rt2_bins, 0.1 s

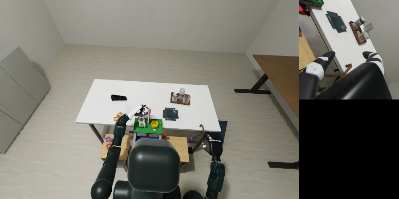R 393 -379 205, 84 39 -38, 53 -43 73, 49, tips 10 63 189, 26 128 188, 7 87 132, -14 98 127, -34 112 121. L 562 44 233, 6 -100 -3, 100 6 6, 23, tips 11 102 182, 1 133 195, 15 94 146, 37 102 140, 57 114 132. Camera -41 1 1134, 62 4 -78, 10 -99 2

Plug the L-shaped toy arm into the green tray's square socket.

0 128 128 128 128 128 128 114 128 128 128 128 128 128 128 128 128 128 128 128 128 128 128 128 128 127 128 128 128 245 128 128 128 128 128 128 128 128 128 128 128 128 128 128 128
